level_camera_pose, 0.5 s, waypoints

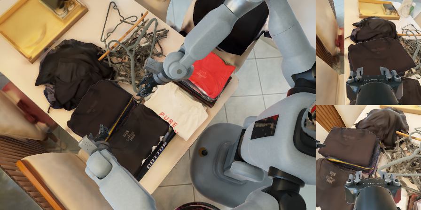R -75 1125 375, -50 86 -1, 24 15 96, 55. L -255 1127 195, -28 79 54, 74 -18 65, 55. Camera 1335, 1 97 26, 100 -1 0
R481781344450586499524515596055 L436782299472579554574482565055

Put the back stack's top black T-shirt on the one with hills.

R458784348446584504541522589054 L423784290466579551564479574055
